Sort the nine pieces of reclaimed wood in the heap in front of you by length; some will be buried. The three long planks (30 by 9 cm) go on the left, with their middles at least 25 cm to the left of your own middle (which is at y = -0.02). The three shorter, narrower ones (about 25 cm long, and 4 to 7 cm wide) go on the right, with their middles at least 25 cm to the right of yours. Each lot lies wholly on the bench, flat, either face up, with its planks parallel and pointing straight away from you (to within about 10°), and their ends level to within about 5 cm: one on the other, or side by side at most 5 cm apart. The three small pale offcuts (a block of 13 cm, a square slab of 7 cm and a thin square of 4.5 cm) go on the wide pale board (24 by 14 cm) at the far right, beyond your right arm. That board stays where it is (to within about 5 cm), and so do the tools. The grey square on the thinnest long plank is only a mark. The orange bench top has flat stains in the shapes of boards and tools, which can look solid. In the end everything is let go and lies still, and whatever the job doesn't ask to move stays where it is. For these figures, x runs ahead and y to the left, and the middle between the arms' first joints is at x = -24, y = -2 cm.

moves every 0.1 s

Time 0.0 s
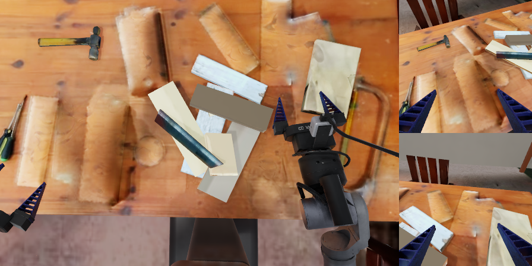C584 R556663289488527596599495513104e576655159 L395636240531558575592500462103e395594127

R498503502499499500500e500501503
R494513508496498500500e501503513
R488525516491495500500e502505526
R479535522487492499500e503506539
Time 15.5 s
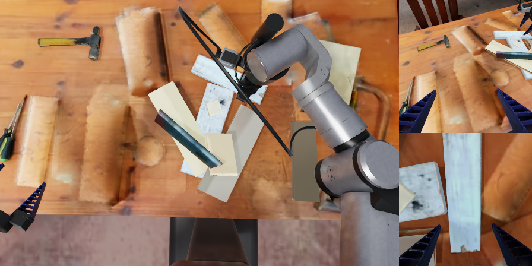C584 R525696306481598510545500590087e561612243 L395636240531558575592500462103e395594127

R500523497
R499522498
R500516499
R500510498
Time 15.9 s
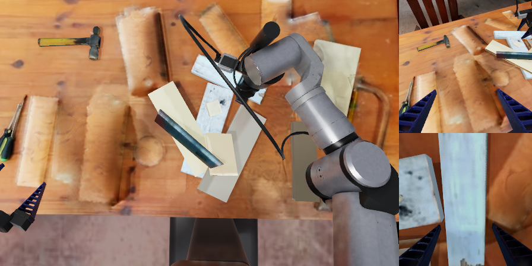C584 R525702306481598510545500590086e558615242 L395636240531558575592500462103e395594127

R500505498500500500460
R499503498500500500460
R499501499500500500460
R500501500500500500460
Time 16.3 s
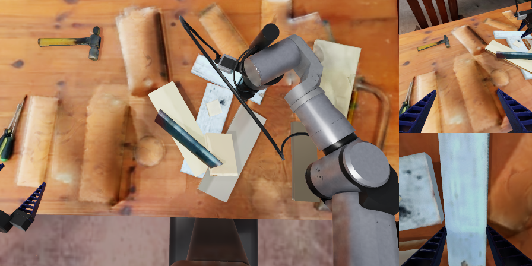C584 R524703306481598510545500590063e558615242 L395636240531558575592500462103e395594127

R500501500500500500460
R501501500500500500460
R500496499
R500491499
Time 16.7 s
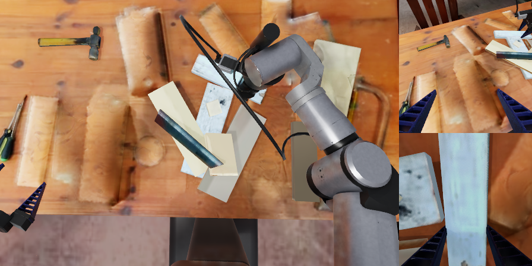C584 R525702305481598509545500589063e559615242 L395636240531558575592500462103e395594127

R500479500
R499468501
R497463502
R496463501
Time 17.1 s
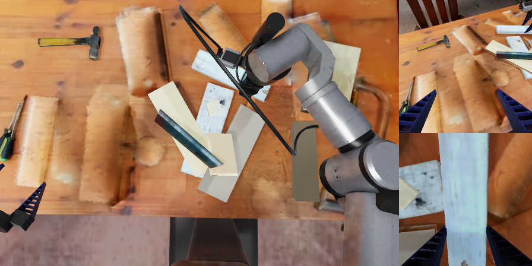C584 R525691305482598509545500589063e563610243 L395636240531558575592500462103e395594127

R497464501
R497463501
R497478501
R497491501
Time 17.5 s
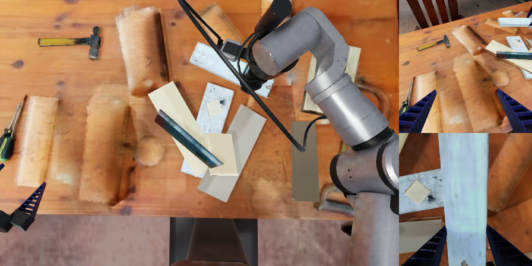C584 R525680306482598510545500589063e566605244 L395636240531558575592500462103e395594127

hold
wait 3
R501501499500501501490e501501500
R506503498500503501490e506503498
R512506497499507501490e512505496
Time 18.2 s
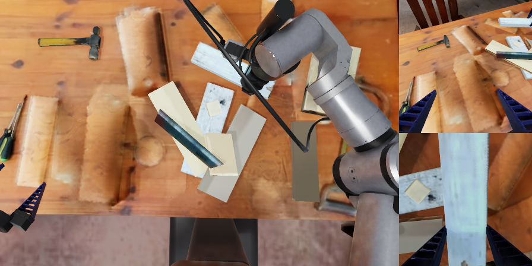C584 R526680305481598510548501588063e568606243 L395636240531558575592500462103e395594127

R517509495500510501490e519508493
R522511492500512502490e527510489
R527513488500514502490e532512485
R531513485500516502490e536512481
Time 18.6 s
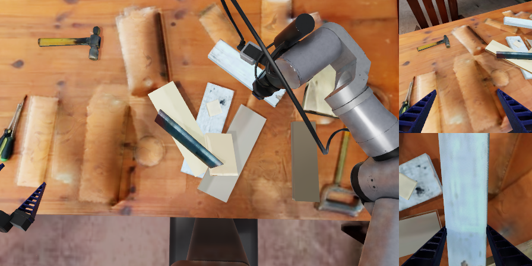C584 R536685301481597513564502576063e579610238 L395636240531558575592500462103e395594127

R534513480501517502490e539511476
R537512476501519502490e541509472
R537510471501519501490e541506468
R537508467501519500490e539503465
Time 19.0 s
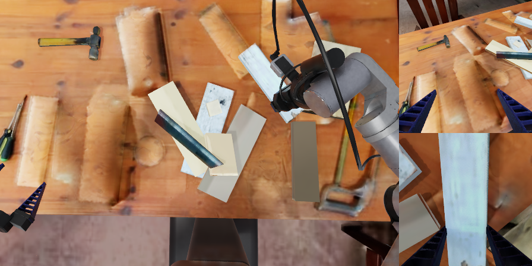C584 R552689292484597520584502555063e596612226 L395636240531558575592500462103e395594127

R535506463501519500490e538499462
R532503459501518500490e536494460
R528501455501517500490e533489459
R524499452501515500490e529485459
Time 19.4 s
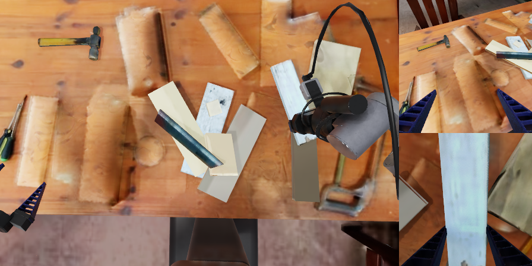C584 R566690275491596525596502529063e610609211 L395636240531558575592500462103e395594127

R519497449500514499490e525482461
R513496448500512499490e520479465
R508495449499510499490e516477469
R504495450498509499490e512476473
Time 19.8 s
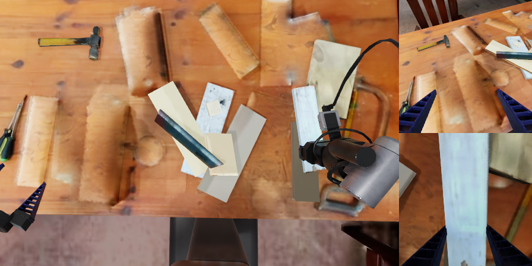C584 R572688254497597525599500510063e618601197 L395636240531558575592500462103e395594127

R500494453498508500490e509476478
R498494456498506500490e506477481
R497495461498504500490e504480485
R496496468498503500490e502483490
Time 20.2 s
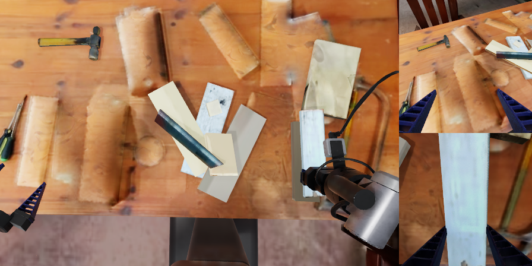C584 R572686237500597522600500501063e621592190 L395636240531558575592500462103e395594127

R497496476498502500490e501488494
R498498486e500493497
R498499495e500498499
hold
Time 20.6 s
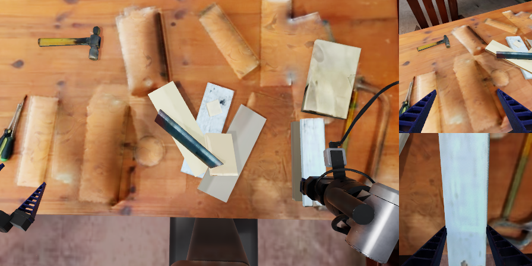C584 R572685233500598521600500500063e621589189 L395636240531558575592500462103e395594127

hold
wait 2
R500506500
R500511501
R501516499
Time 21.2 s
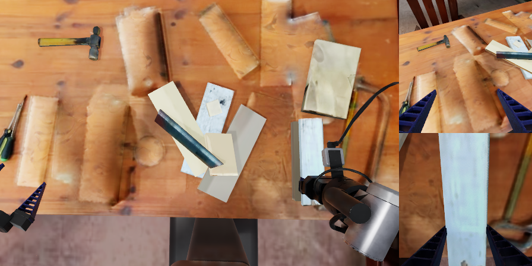C584 R571688233500598522600500500063e621592189 L395636240531558575592500462103e395594127

R501518500
R501517499
R501514499
R501511499
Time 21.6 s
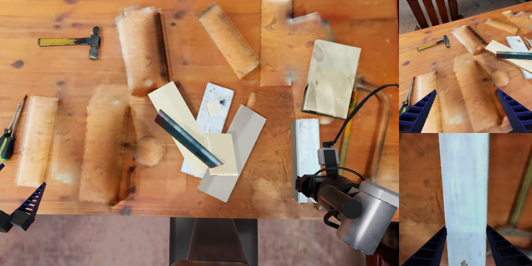C584 R571693233500598521600501500063e621598188 L395636240531558575592500462103e395594127

R501509499
R501505499499500500516
R502502499499500500516
R501501499500500500514
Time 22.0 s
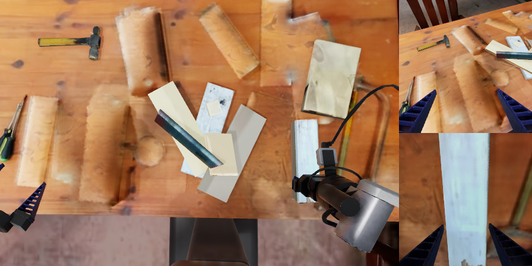C584 R571695233499598521600501500076e621599188 L395636240531558575592500462103e395594127

hold
hold
hold
hold
R501493500
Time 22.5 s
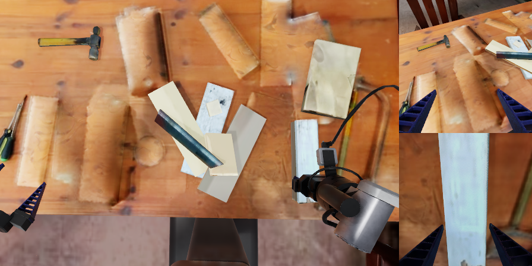C584 R571695233499598521600501500077e621598188 L395636240531558575592500462103e395594127

R501486500
R500475502
R499468502
R499464503501500499526
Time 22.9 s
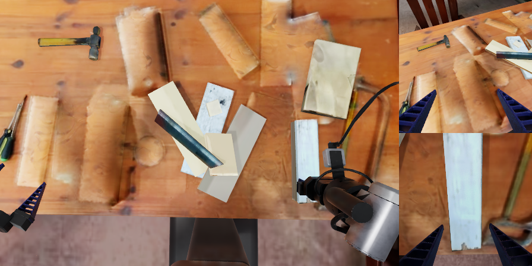C584 R572685232500598520600501499083e621589188 L395636240531558575592500462103e395594127

R500464504501500499525
R500478504501499500515
R500492504
hold
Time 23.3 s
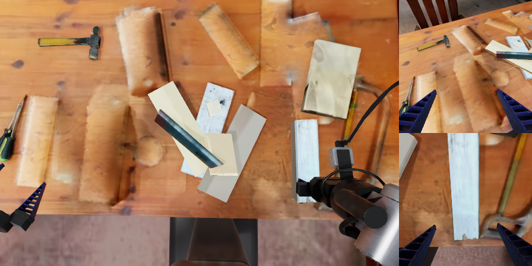C584 R572678233500598521600500500102e620581188 L395636240531558575592500462103e395594127

hold
hold
R499500502e500503501
R494501508501500502500e501509503
R487503517501501505500e501517508
